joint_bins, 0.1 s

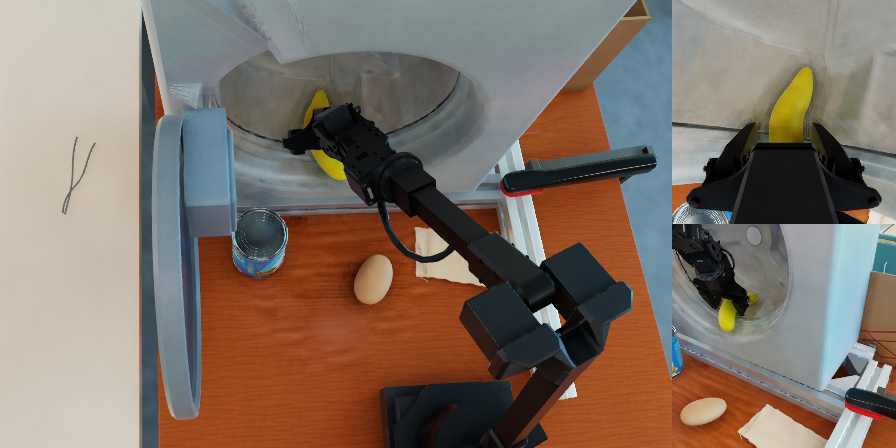R joints 24 16 19 -11 26 22, 370 152 108, 47 12 -87, 18 -98 -4, 52. Camera 3 250 817, 34 -15 -93, -6 -99 14

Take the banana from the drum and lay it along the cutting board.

128 128 128 129 129 127 44
